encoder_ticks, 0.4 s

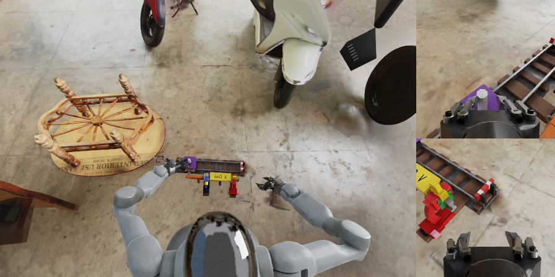R joints -28 25 -43 86 58 -17 -8, 463 -315 151, 47 33 -82, 57 -82 0, 64. L joints 9 -57 72 -45 -70 -9 19, 620 162 112, 54 -54 -64, -71 -71 0, 34. Camera 46 17 1541, 47 1 -88, 0 -100 -1
1728,2329,1559,3022,2704,1853,1957,64,2147,1405,2862,1532,1257,1945,2266,34

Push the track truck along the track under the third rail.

1728,2329,1559,3022,2704,1853,1957,64,2146,1397,2865,1521,1261,1952,2254,34
